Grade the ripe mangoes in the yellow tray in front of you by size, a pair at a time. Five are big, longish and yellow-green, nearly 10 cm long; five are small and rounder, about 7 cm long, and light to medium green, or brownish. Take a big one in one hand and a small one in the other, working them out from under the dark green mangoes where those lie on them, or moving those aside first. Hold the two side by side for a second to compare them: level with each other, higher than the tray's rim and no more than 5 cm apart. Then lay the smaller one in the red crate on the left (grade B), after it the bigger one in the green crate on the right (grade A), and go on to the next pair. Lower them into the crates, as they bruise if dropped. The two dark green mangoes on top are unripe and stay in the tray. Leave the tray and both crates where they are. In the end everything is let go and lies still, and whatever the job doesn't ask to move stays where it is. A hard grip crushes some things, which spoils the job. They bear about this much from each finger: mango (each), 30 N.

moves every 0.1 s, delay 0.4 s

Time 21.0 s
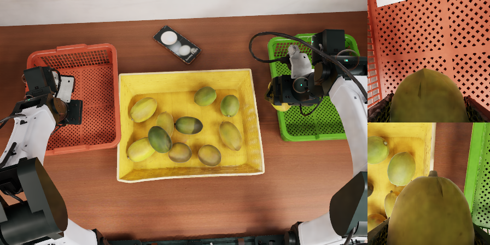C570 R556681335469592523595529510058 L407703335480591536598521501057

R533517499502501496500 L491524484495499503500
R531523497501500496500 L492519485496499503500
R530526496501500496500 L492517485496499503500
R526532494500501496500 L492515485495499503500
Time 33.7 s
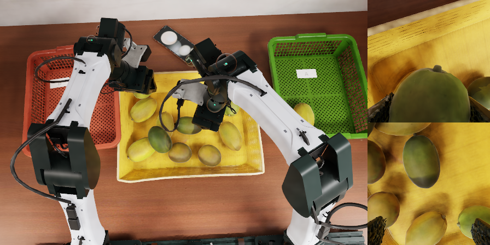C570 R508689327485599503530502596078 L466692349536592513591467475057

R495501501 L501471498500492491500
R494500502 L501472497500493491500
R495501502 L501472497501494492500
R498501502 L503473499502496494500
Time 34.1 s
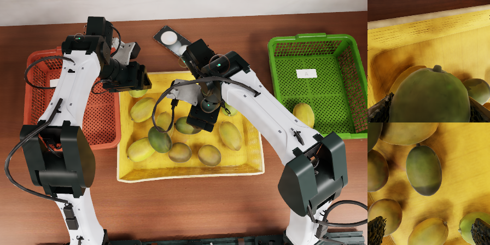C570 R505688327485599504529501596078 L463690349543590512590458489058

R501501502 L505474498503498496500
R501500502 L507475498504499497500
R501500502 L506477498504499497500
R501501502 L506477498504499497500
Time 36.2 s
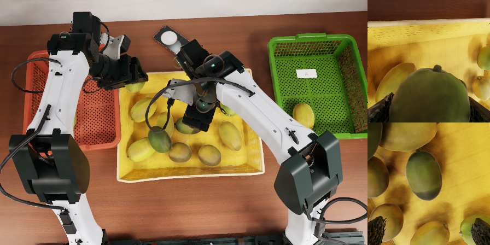C570 R503688327486599504532500595079 L462681349550585517587450497058

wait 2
R498509500
R496517499
R496528496
R497536492496500498500
R498539491496501498500
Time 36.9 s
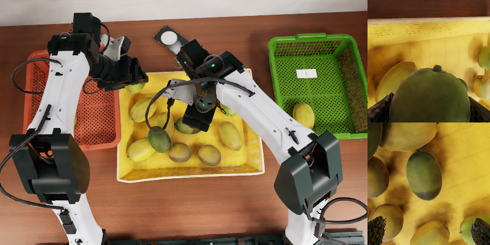C570 R503688327486599505532500595079 L462682348550585517587450497058

R498539491497501498500
R498537492497501498500
R499535493497501498500
R500530494497501498500
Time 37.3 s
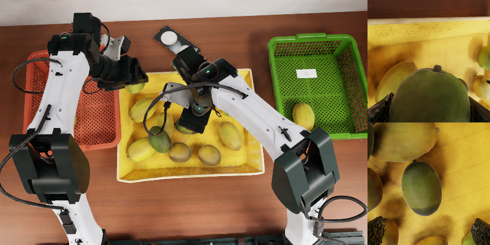C570 R500696328484599506531499595079 L462682348550585517587450497058

R502526494497501498500
R502521495498501498500
R502518495
R502515496
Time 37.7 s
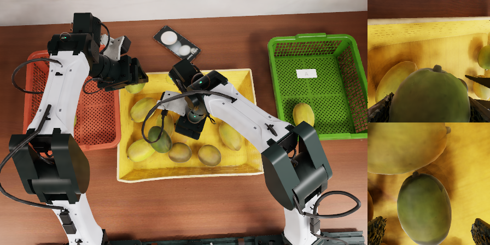C570 R498707327484599506531499595079 L462682348550585517587450497058

R502513497
R502511498
R501509499
R501506499499501499495
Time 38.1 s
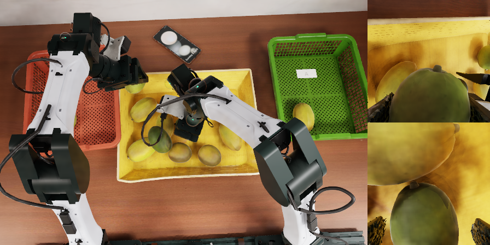C570 R497712327485599506531499595079 L462682348550585517587450497058

R500504500499501500495
R500501501500501500492
R501501500500501500492
R500501500500501500492
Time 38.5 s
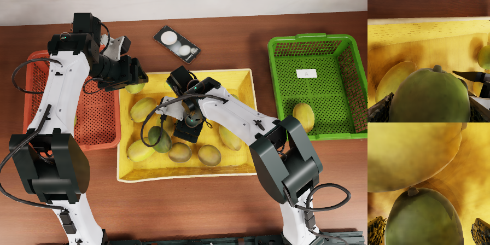C570 R497715327486599504531500595078 L462682348550585517587450497058

R501501500500501500492
R501501500499501500492
R501501500499500500492
R501501500500500500492
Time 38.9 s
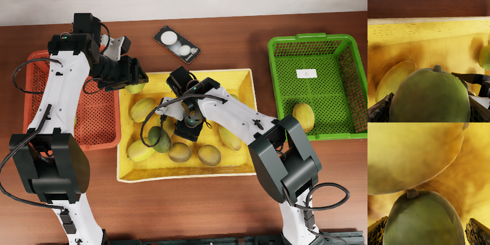C570 R497715327486599504531501595067 L462682348550585516587450497058

R501501500500500500492
R501500500500500500495
R501500500500500500495
R500493501500500500506 L497500500
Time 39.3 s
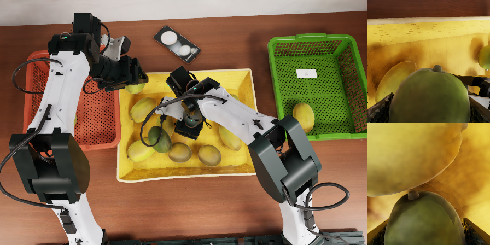C570 R497715327486599504532501595057 L462682348550585516587450497058

R499486503 L494500500
R504473503 L493500499
R507461505 L492500499
R514465507504500503500 L490500499
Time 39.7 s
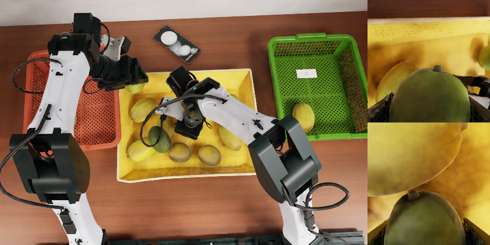C570 R497715327486599504532501595057 L462682348550585517587450497058

R522469509506500504500 L489500500
R522481508506500504500 L490500500
R518495503504499504500 L490500500
R510503500503498503500 L491500499
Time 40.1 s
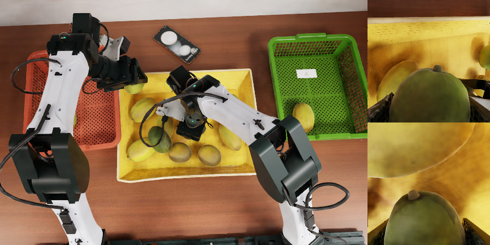C570 R499713324490599499532504595057 L462682348549585516587450498058

R507504498502498502500 L490500499
R503499500503498503500 L491499499
R503498500503498503500 L491499499500502500500
R503498500502499502500 L491499499
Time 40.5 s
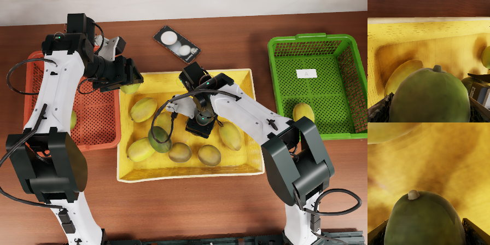C570 R505713326488599502533502594057 L459683348549586516587451498058

R503500500 L491500500
R503501500 L490500500
R503502500 L490500500
R503502500501499501522 L490500499
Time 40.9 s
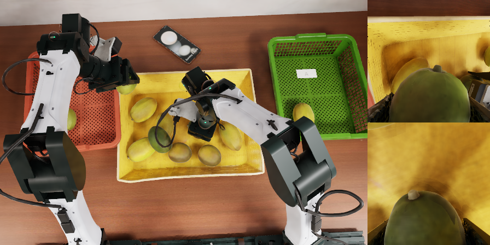C570 R506715326487599503532501595057 L456683348549586516587451499058

R503502500500499501522 L491499499
R504501499499499501513 L494499499
R504500499 L496499499
R502491503 L498499499
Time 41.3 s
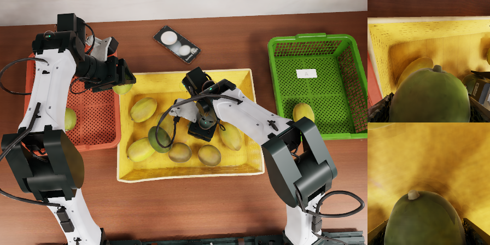C570 R506716326487599504532501595061 L454683348548586515587451498058

R498482506
R494471507 L498499499
R489463511503500502500
R487465510501507503500
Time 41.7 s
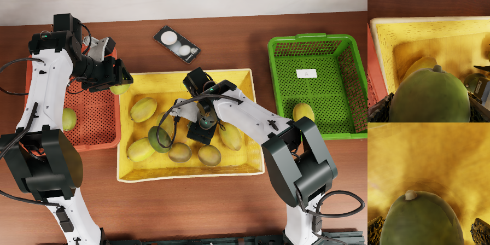C570 R506716326486599504532501595078 L452683348548586516587451498058

R485467509500514504500
R483470508498521505500
R481473505496525505500
R479476503495527505500
